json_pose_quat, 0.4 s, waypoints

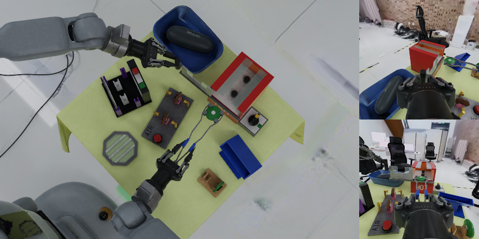R 527 -97 135, 93 14 -34, 17 -98 6, 35. L 681 113 181, 54 -66 -53, -77 -63 0, 19. Camera 361 -228 1448, 15 16 -98, 72 -69 0
{"right": {"position": [0.527, -0.097, 0.135], "rotation": [0.024, -0.813, -0.085, -0.576], "gripper": 0.035}, "left": {"position": [0.681, 0.113, 0.181], "rotation": [0.209, 0.791, -0.373, 0.438], "gripper": 0.019}}

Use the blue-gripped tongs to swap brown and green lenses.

{"right": {"position": [0.526, -0.094, 0.128], "rotation": [0.030, -0.800, -0.033, -0.598], "gripper": 0.026}, "left": {"rotation": [0.210, 0.791, -0.374, 0.438], "gripper": 0.013}}
